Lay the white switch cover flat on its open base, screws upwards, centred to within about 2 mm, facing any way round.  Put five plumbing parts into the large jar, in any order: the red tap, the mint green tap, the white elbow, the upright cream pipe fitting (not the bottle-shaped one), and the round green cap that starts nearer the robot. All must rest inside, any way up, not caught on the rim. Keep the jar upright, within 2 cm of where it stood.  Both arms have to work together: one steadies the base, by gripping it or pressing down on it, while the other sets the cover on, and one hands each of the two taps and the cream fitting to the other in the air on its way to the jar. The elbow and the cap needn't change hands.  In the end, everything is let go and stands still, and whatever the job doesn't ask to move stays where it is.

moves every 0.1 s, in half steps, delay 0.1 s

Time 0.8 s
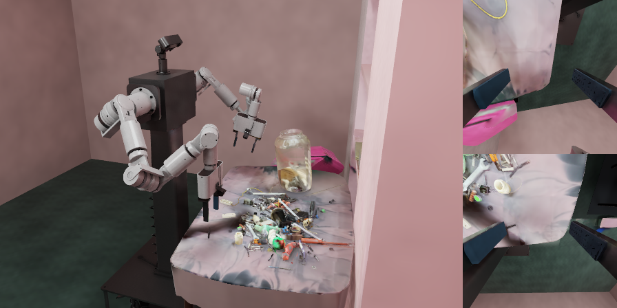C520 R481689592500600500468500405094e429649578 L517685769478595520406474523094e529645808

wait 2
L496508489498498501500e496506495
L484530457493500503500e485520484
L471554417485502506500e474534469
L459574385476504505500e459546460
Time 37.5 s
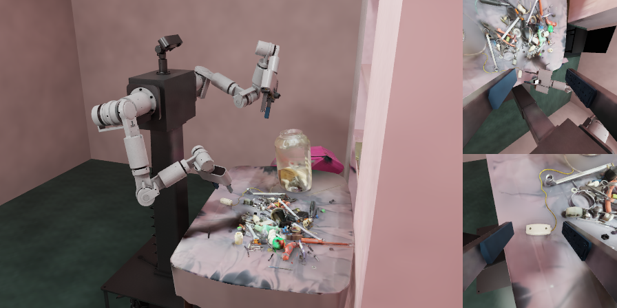C520 R492711696533578553584501446072e413679623 L539620707480582446471443423073e528612773

hold
hold
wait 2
R504502494499504503500e504498500
R519508482498512505500e510496505
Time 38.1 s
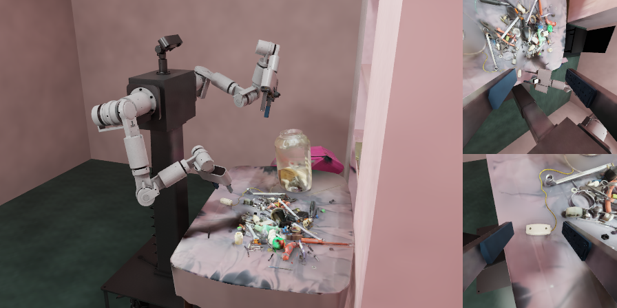C520 R492711696533578552584501445072e413678623 L539620708480582446471443423073e529611773

R539514466495522508500e518494508
R552516451494534513500e528492513
R564518437496544517500e535488514
R570518425494552519500e542484516
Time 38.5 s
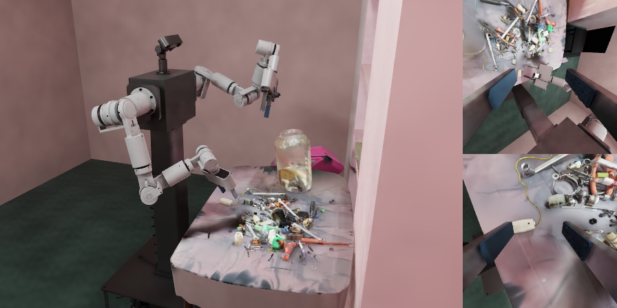C520 R501715687536583542570506429072e418677624 L539620708480582446471443423073e529611773

R571516416493558520500e546482521
R569512410494564519500e549478522
R560508409496568518500e549476522
R551504408496568517500e550472524
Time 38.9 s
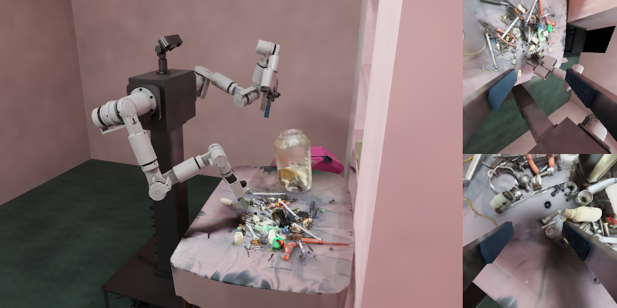C520 R515718668537590521528510405072e428673628 L539620708480582446471443423073e529611773

R543500411496568517500e550470524
R532496420496568517500e550466524
R522492428494566513500e545466524
R515488437495560510500e540468521
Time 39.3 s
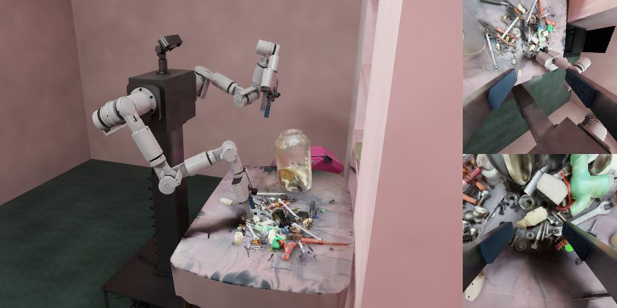C520 R524718647529596496468506405072e439666634 L539620708480582446471443423073e529611773

R508488448496552508500e535472519
R503488458496546508500e528474517
R499490468496538506500e525478514
R498492477497526503500e514484510
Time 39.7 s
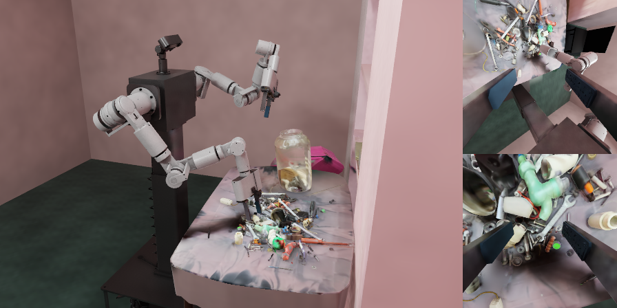C520 R525716638521597485439502421072e445661637 L539620708480582446471443423073e529611773

R500494487499514503500e508492505
R500498496e503496503
hold
hold
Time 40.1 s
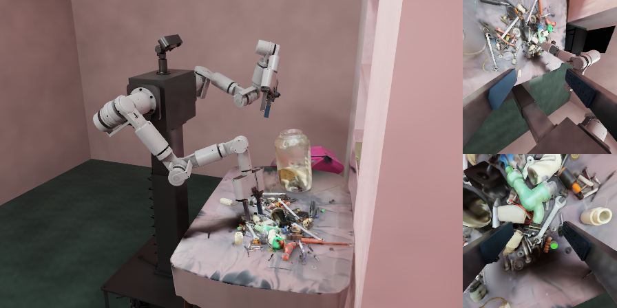C520 R525715635518597483431500427072e447659638 L539620708480582446471443423073e529611773

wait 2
R501506497500498500495
R503512497500498500495
R503514497500500500490
R503512497500498500490
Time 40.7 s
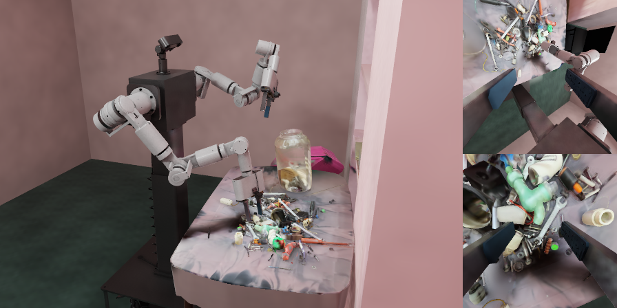C520 R526716635518597483431500427066e447659638 L539620708480582446471443423073e529611773

R502510495500498500490e502500476
R503510497500500500490e503498473
R504508494500498500490
R503508497500498500490
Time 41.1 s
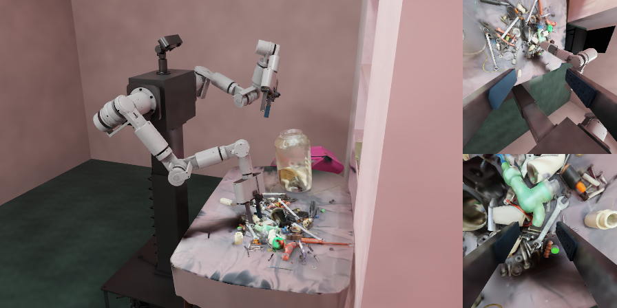C520 R526719635518597484432500427049e447659635 L539620708480582446471443423073e528611773

R501508497500500500490
R501506497500500500490
R501506497500500500490
R502506499500500500493e503498484
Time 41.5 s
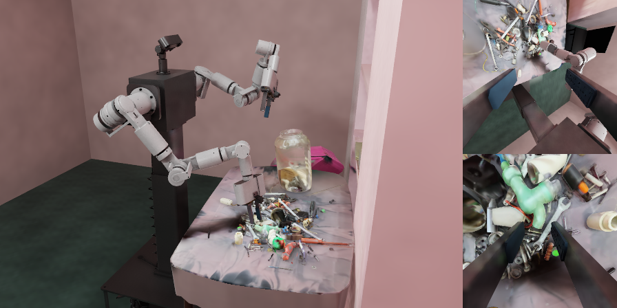C520 R527720634519597483432500426037e447659634 L539620708480582446471443423073e528611773

R502504499e502496482
R503502497
R501504497
R501504497
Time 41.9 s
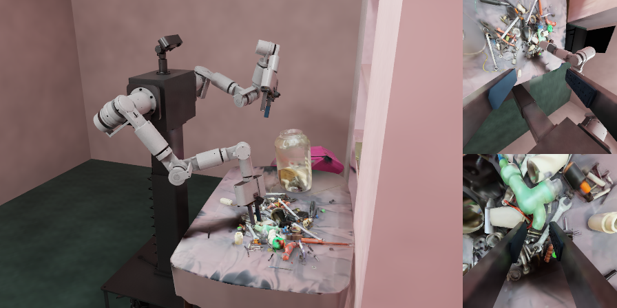C520 R527722634518597483433500426032e447658633 L539620708480582446471443423073e528611773

R502504499
R502504499500498500500
R502504499
R501504497
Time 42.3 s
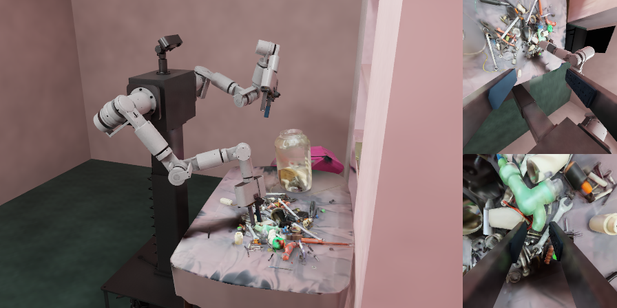C520 R527722634518597483433500426032e447658632 L539620708480582446471443423073e528611773

R499506498e501498485
R500504500e503496484
R502502499
hold
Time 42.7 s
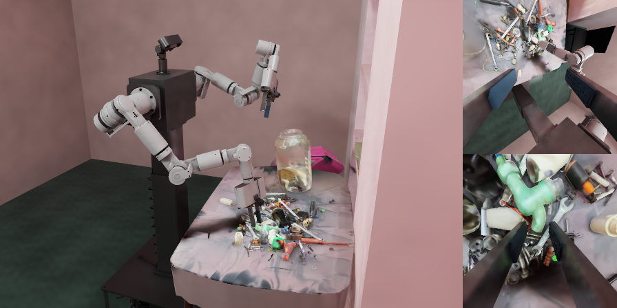C520 R527723633518597484433500425032e448658630 L539620708480582446471443423073e528611773

hold
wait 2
R502512495
R504522492
R504526492
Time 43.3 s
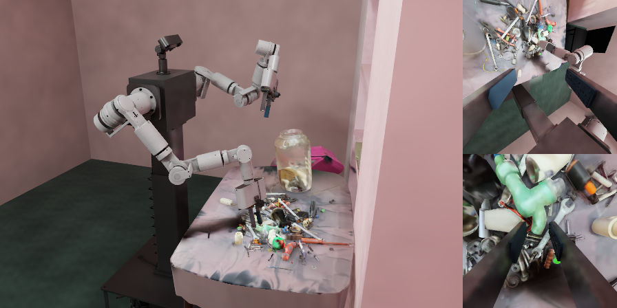C520 R528725633519597483433500425032e448658630 L539620708480582446471443423073e528611773

R504524492
R500512496500500500493
R500502500500500500493
R500500500500500500487
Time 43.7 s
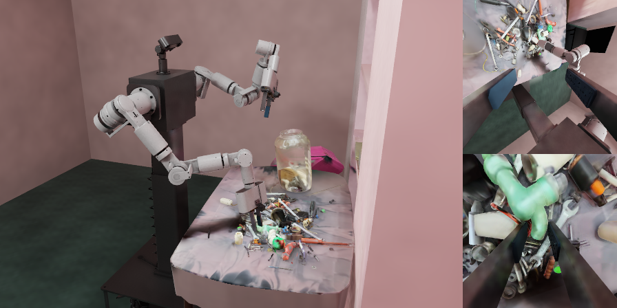C520 R529728632519597483433500426027e448658630 L539620708480582446471443423073e528611773

R500500500500500500487
R500500500500500500487
R500500500500500500493
R502498499500500500493
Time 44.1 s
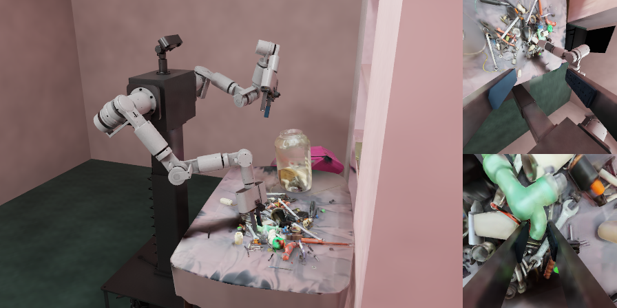C520 R529728632519597483433500426025e448658630 L539620708480582446471443423073e528611773

R500488500500500500493
R500476500
R501472502
R502472499
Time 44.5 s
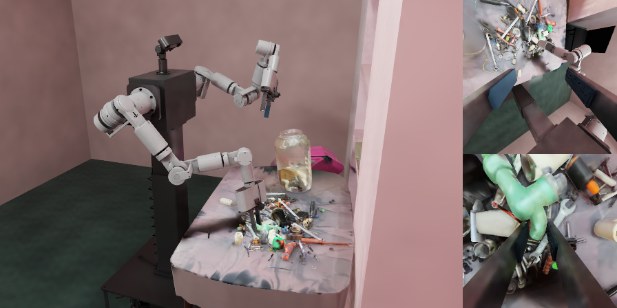C520 R528726632518597483433500426025e448658630 L539620708480582446471443423073e528611773

R502472499
R501472502
R501474502
R502478499e508490486
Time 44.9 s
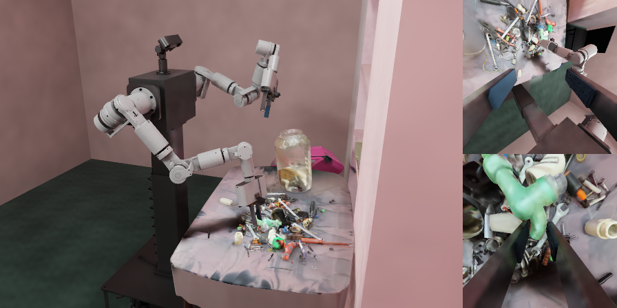C520 R528720632518597483433500426025e449656629 L539620708480582446471443423073e528611773

R500478500e507490485
R500474500
R501472502
R500472500
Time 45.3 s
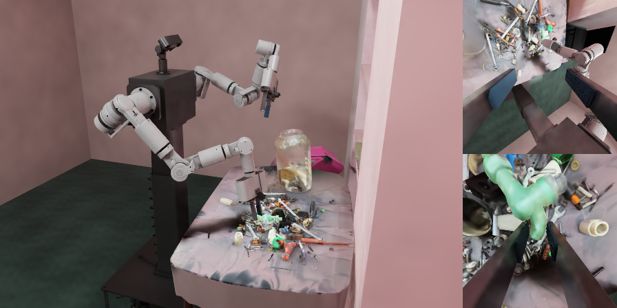C520 R528715632518597483433500426025e451654627 L539620708480582446471443423073e528611773

R500472500
R503472501
R501472502
R501480502
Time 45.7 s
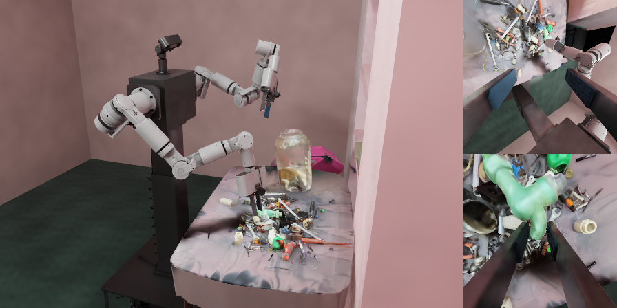C520 R528709631518597483433499426025e452653627 L539620708480582446471443423073e528611773

R501494502
hold
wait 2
R503498507502496499490e500502500
R508492533509486496490e496504501
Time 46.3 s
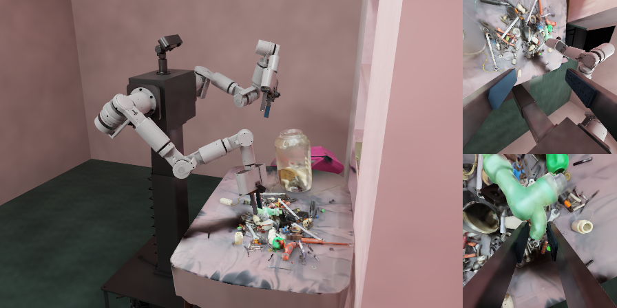C520 R528707631518597483433499425025e453652626 L539620708480582446471443423073e529611773

R516486566521474492490e494510500
R523472596529464485490e490512502
R523454617535456480490e486516503
R521434629537450473490e487518505
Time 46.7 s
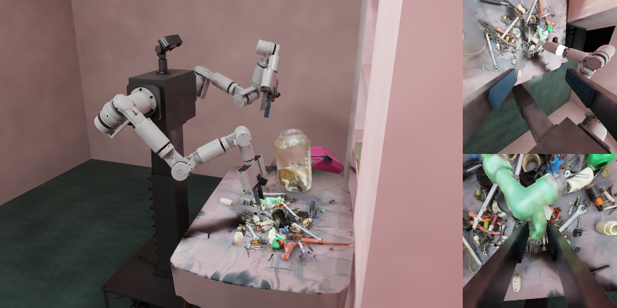C520 R533702649528596505453518414025e451654627 L539620708480582446471443423073e529611773

R517412630539450466490e484520504
R507392628538448460490e482520504
R497376612536450454490e482520504
R486368599534454453490e483518506
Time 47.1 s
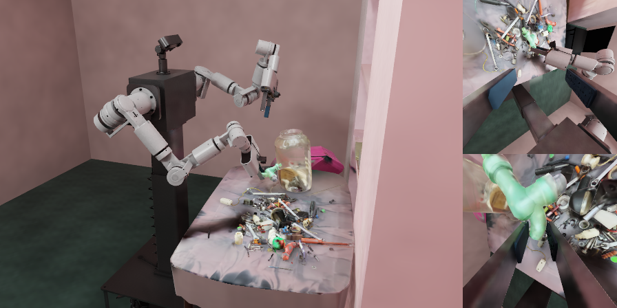C520 R536680677542578546499551414025e448657628 L539620708480582446471443423073e529611773

R479368581529460453490e485516506
R473376564524466457490e487514505
R471396543520476463490e489512504
R475422529515482471490e490510502
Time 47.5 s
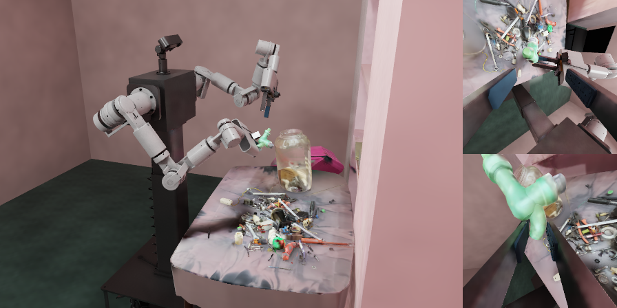C520 R531653693548550572542560431025e445661629 L539620708480582446471443423073e529611773

R484454515509490484490e496504500
R495484504504498494490e498502501
hold
hold
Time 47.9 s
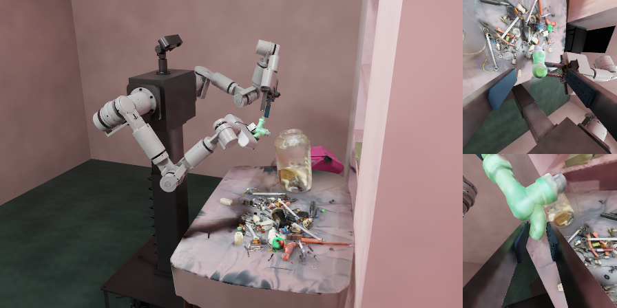C520 R528644696548540578552559438025e444662630 L539620708480582446471443423073e529611773

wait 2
R502490506
R504480511
R507476514
R507476514
R507476512e518480487
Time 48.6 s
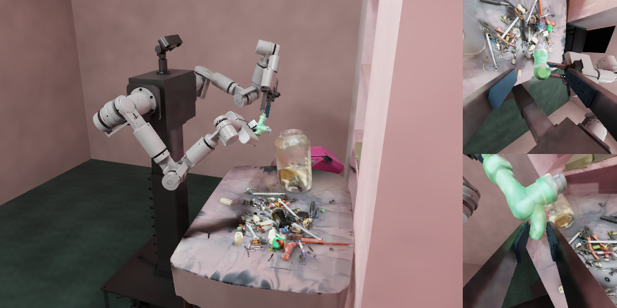C520 R530640697549540578552558438025e446660630 L539620708480582446471443423073e529611773

R507476512e517480483
R507476512
R507478512
R504488505
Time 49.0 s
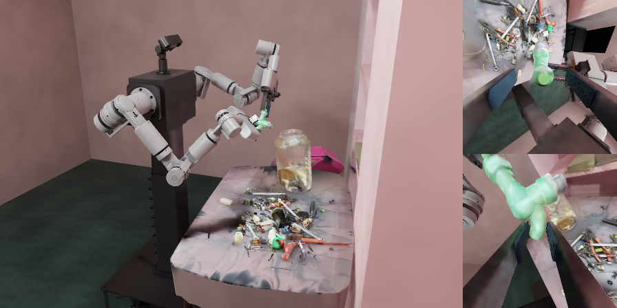C520 R531636700549540578552558438025e449656629 L539620708480582446471443423073e529611773

R501496502
hold
hold
L499500498500500500495
L500500500500500500495
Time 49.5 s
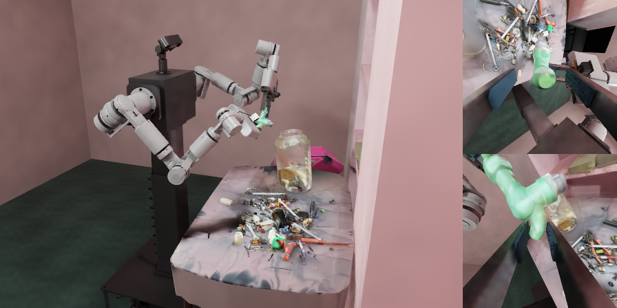C520 R531634701549540578552558438025e450655630 L539620708480582446471443423072e528611773

L500500500500500500490
L500500500500500500490
L500500500500500500490
L500500500500500500490
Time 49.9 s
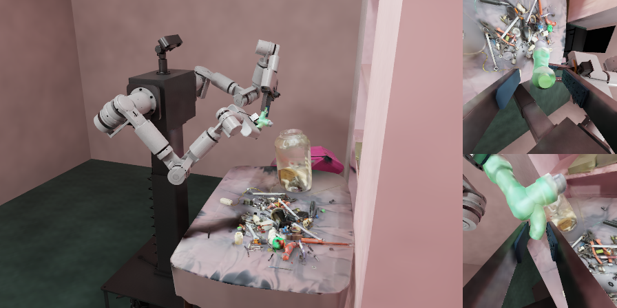C520 R531634701549540578552558438025e450655630 L539620708480582446471443423061e528611773

L500500500500500500490
L500500500500500500490
L500500500500500500490
L500500500500500500490
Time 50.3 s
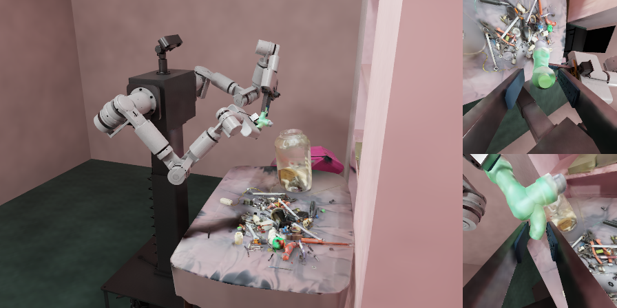C520 R531634701549540578552558438025e450655630 L539620708480582446471443423048e528611773

L500500500500500500490
L500500500500500500490
L500500500500500500490
L500500500500500500490
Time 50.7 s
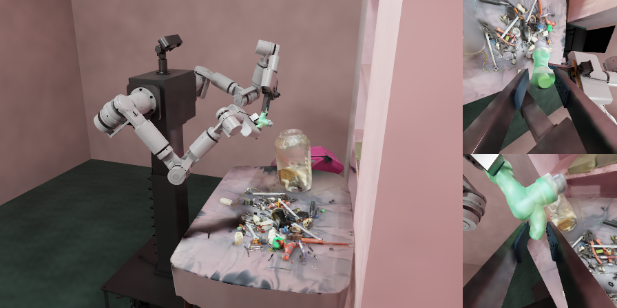C520 R531634701549540578552558438025e450655630 L538620707480582446471443423034e528611773

L500500500500500500490
L500500500500500500490
L500500500500500500495
L500500500500500500495
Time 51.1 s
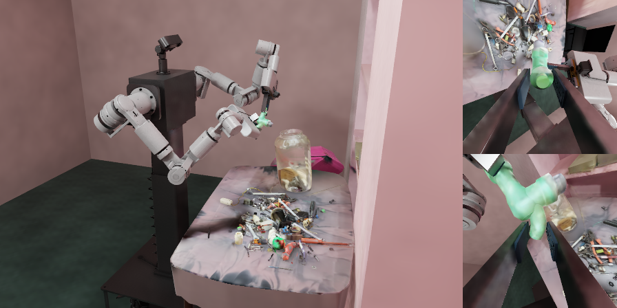C520 R531635701548540578552558438025e450655630 L538620707479582446471442424031e528611773

L500500500500500500495
L500500500500500500505
hold
hold
R500500500500500500534
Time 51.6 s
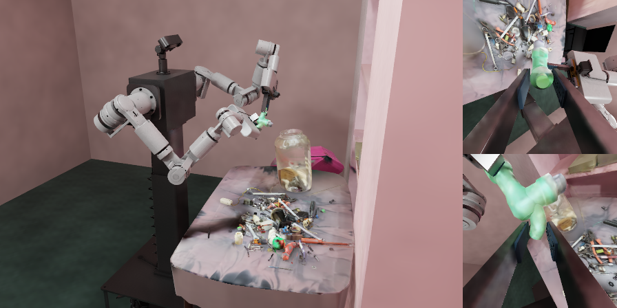C520 R531635701548540578552558438025e450655630 L538620707479582446471442424031e528611773

R500500500500500500534
R500500500500500500524
R500500500500500500511
hold
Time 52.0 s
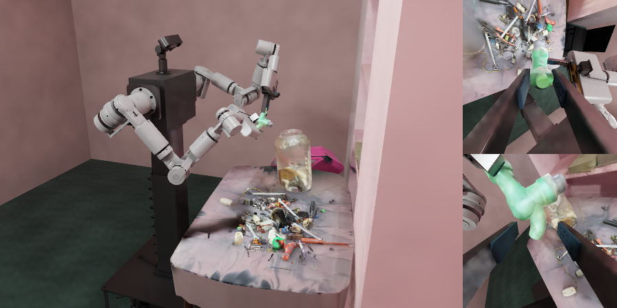C520 R531635701548540578552558438057e450655630 L538620707479582446471443424031e529611773

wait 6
L519508516504498492500e507502512
L563524566515494477500e525498544
L607538624531492463500e544492582
L626542666541490455500e548486606
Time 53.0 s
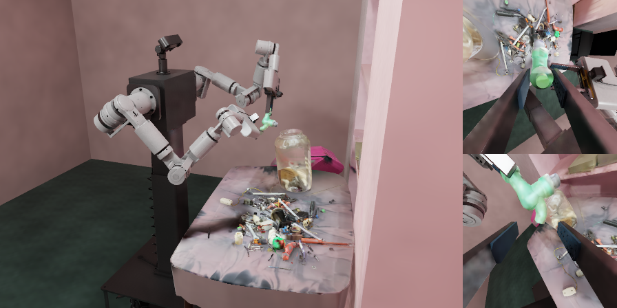C520 R531635701548540578552558438058e450655630 L547624717491588453466453418031e532611780

L619534680546492457500e542484612
L592522664542494469500e530482598
L554510610527494481500e516488565
L517504540511498494500e505496524
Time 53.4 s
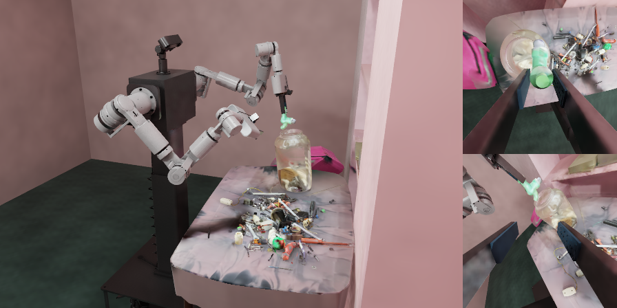C520 R531635701548540578552558438058e450655630 L569630752518597482463490408031e540608799

L503502507
hold
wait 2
R505504496499502503500e502498499
R517516487500508511500e503494497
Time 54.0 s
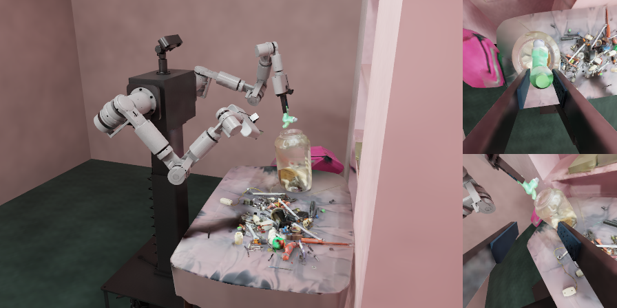C520 R531635701549540578552558437058e451655629 L571630755520597485463493407031e540607802

R534532477501516521500e507492495
R548548463502522529500e509488495
R558560450503530537500e512486493
R563574440504538544500e514482491
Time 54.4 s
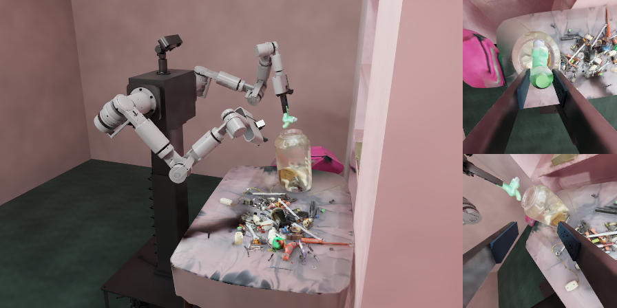C520 R539643695550549572531567433058e452653629 L571630755520597485463493407031e540607802

R562586427502542546500e514480491
R556596417503546548500e515478490
R550604406502552551500e517476487
R539610400501556553500e517472489
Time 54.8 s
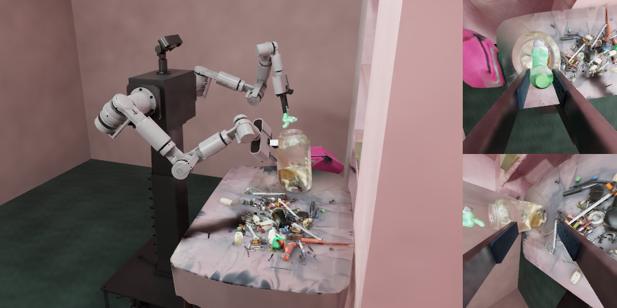C520 R552663679550566556481571433058e456648627 L571630755520597485463493407031e540607802

R526608394499558549500e517470489
R510608391497560548500e517472487
R497602390496560546500e517468489
R483594393495558543500e515470490
